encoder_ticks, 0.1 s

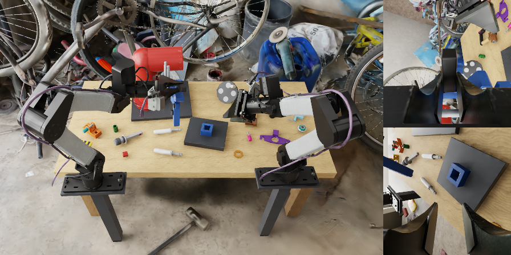R joints 17 65 21 5 -30 34, 227 -152 539, 49 68 -54, 18 -69 -70, 38. L joints -34 72 32 33 55 73, 234 32 686, 2 -100 -7, -39 5 -92, 18. Camera -578 26 1402, 66 -3 -75, -4 -100 0
2242,2782,2285,2100,1701,2436,38,1664,2865,2407,2427,2673,2874,18

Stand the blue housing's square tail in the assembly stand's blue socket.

2242,2782,2285,2100,1701,2436,38,1594,3018,2423,2684,2781,3025,0
